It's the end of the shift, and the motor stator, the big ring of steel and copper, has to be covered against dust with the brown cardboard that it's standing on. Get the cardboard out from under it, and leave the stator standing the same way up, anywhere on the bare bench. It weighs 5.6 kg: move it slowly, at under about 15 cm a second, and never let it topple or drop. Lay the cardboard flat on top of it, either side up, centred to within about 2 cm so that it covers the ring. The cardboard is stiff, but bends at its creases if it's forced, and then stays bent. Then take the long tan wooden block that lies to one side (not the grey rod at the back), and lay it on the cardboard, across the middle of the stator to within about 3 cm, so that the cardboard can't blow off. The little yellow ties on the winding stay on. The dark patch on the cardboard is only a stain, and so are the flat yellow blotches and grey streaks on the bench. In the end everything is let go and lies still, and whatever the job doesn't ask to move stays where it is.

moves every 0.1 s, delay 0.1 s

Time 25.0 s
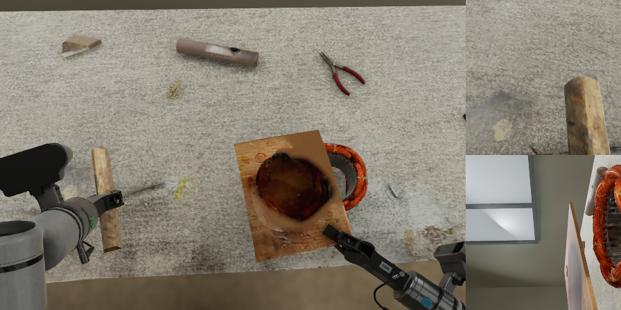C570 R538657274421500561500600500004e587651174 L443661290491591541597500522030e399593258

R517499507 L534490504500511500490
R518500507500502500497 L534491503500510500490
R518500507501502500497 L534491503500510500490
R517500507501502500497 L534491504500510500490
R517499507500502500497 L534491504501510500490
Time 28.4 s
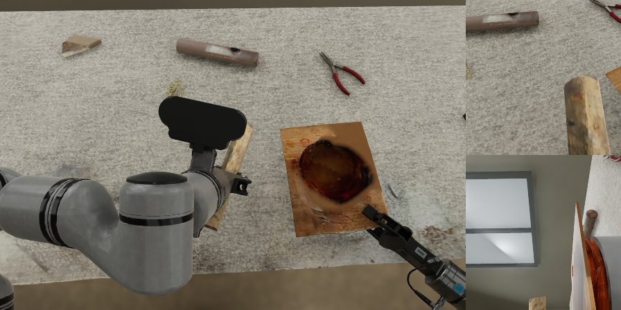C570 R557662281426500568500600500035e592651181 L499649296515591540594500465030e437589271

R511499491 L536501502500510499490
R519499484 L535501502499510500490
R524500480 L534501502499510500490
R524500479 L535501501500510499490
R521499481 L535502501500509499490
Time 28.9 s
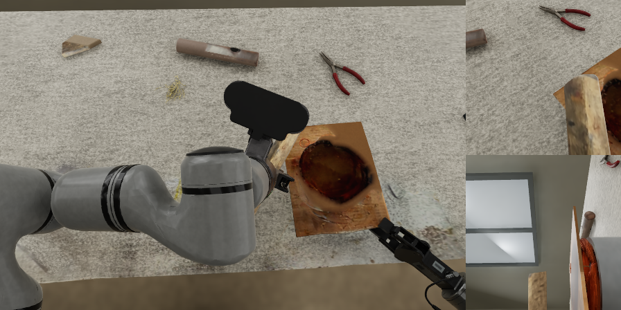C570 R564662275426499567499600500036e593649180 L517649298522591536586500449030e448590270

R517499484 L535502501500510500490
R510499492 L535501501500510500490
R504500498 L535501501500509500490
L535502500500510500490
L533502499500509499490
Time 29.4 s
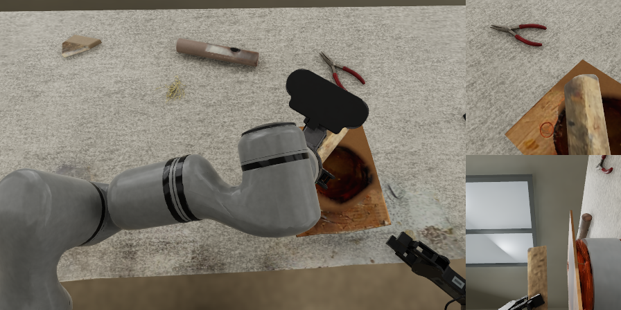C570 R569662270426500568500600500036e595646179 L534650300528591532575500434030e460590267

L522501498499505499490
L516506498499504500490
L514510499500504500490
L514510498500504499490
L511508499
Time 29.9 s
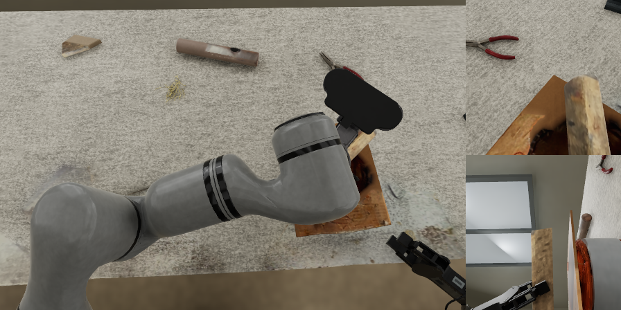C570 R569662270426500568500600500036e595646179 L544653300531590529568500427030e468592264

L507505500500501500490
L504505499
L502506500
L501508500
L501508499
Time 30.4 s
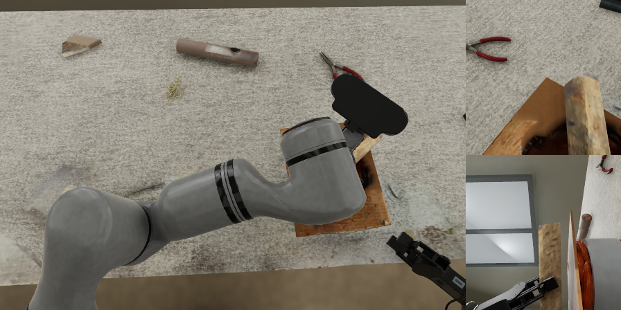C570 R570662270426500568500600500036e595646179 L547656300531590529567500426030e470593263

L501508499499501500490
L501504500
hold
L501500498
L502500498
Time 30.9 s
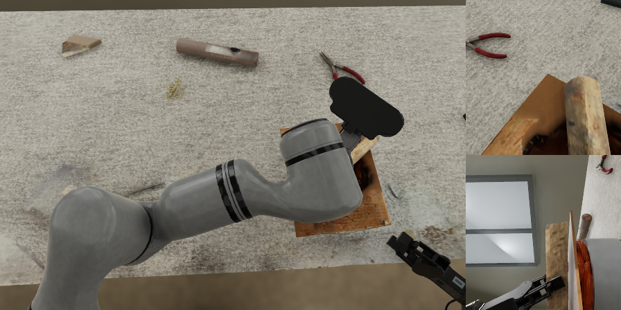C570 R570662270426500568500600500036e595646179 L547658301531591528567500426030e470595264

L501500498
hold
hold
hold
L500499500500500499529
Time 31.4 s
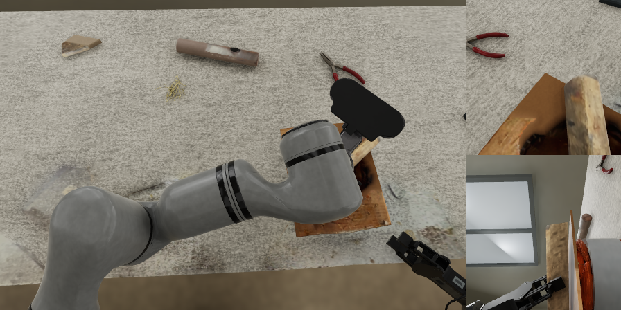C570 R570662270426500568500600500036e595646179 L547658300532591528567500425030e470595264

L500499500500500499529
L500500501500500500524
L499501500500500501507
hold
L500502499
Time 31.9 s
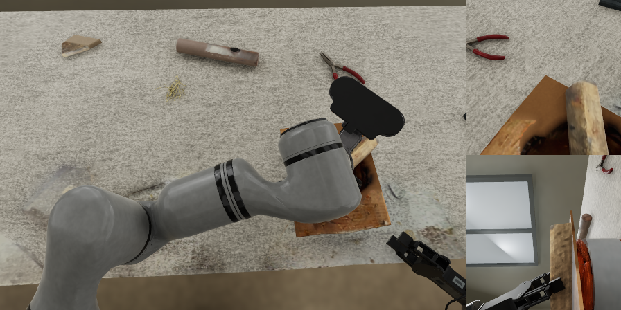C570 R570662270426500568500600500036e595646179 L547658300532590528567499425058e470595264

hold
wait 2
L499499500
L499498499
L496489497
L494481495
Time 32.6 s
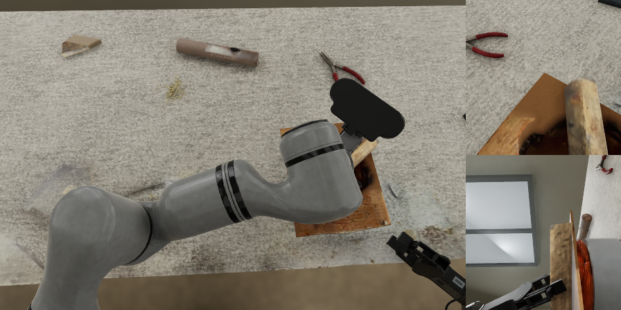C570 R570662270426500568500600500036e595646179 L547658300531591528566500425058e470594264

L492470494
L490464493
L490458494
L491456494
L494465496
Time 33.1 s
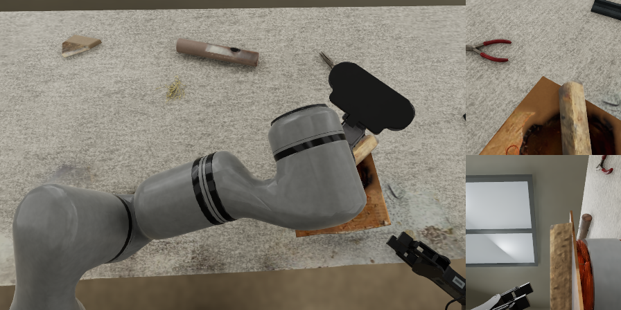C570 R570662270426500568500600500036e595646179 L542642296531591527566500425058e467586263

L496476497
L497489499
L499495500
hold
hold
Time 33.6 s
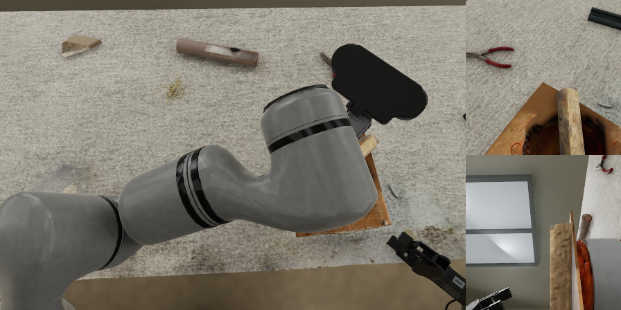C570 R570662270426500568500600500036e595646179 L541634294532591528566500425058e467581261

hold
hold
hold
hold
hold
